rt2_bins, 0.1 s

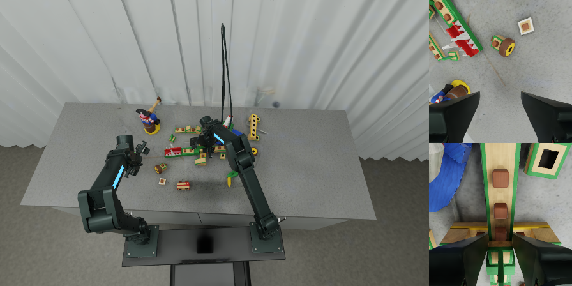R 442 -7 40, -2 25 -97, -100 -5 1, 31. L 323 288 190, 34 -1 -94, -82 49 -30, 59. Camera -93 -45 1137, 46 -1 -89, -3 -100 -1

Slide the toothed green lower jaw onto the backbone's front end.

0 128 128 127 128 128 128 208 128 128 128 128 128 128 78
